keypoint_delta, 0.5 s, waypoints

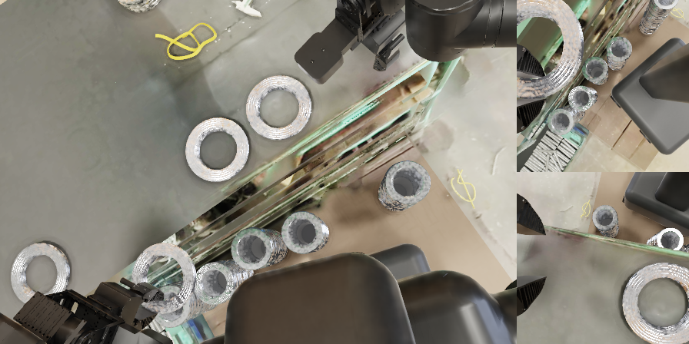R 35 759 300, 0 100 0, -70 0 71, 44. L -340 798 -109, 10 100 0, -40 4 -92, 23. Camera 853, -19 97 14, 98 19 0

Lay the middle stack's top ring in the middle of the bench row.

R500500500503500497496500503 L489511631490499520466502480
